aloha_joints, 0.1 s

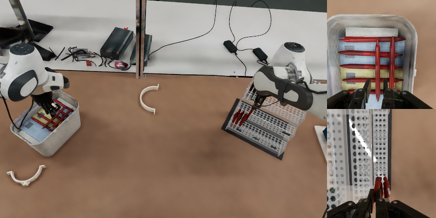R joints -3 18 4 -106 -2 124 122, 629 -520 213, -1 -1 -100, -86 51 1, 8. L joints 2 19 -20 -111 10 126 10, 591 370 179, -2 1 -100, -53 -85 0, 25. Camera -10 -6 1097, 57 -9 -82, -3 -100 9
[0.034, 0.329, -0.350, -1.934, 0.170, 2.204, 0.180, 0.28, -0.061, 0.322, 0.066, -1.844, -0.026, 2.156, 2.135, 0.10]

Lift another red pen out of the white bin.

[0.027, 0.370, -0.344, -1.927, 0.186, 2.251, 0.169, 0.28, -0.055, 0.349, 0.066, -1.828, -0.027, 2.171, 2.150, 0.00]
